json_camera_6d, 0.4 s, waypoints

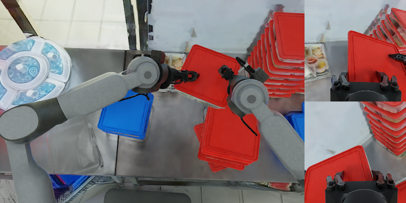R 291 -104 1009, 7 -31 95, 75 64 15, 68. L 144 -103 1003, 59 -10 80, 80 18 -57, 68. Camera 1261, 0 -41 -91
{"right": {"position": [0.291, -0.104, 1.009], "rotation": [0.652, -0.704, -0.280, 0.754, 0.638, 0.152], "gripper": 0.068}, "left": {"position": [0.144, -0.103, 1.003], "rotation": [0.084, -0.978, -0.191, 0.802, 0.180, -0.570], "gripper": 0.068}}

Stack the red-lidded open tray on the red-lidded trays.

{"right": {"position": [0.284, -0.088, 0.997], "rotation": [0.648, -0.712, -0.272, 0.761, 0.620, 0.190], "gripper": 0.063}, "left": {"position": [0.176, -0.067, 0.988], "rotation": [0.109, -0.977, -0.185, 0.775, 0.200, -0.599], "gripper": 0.056}}
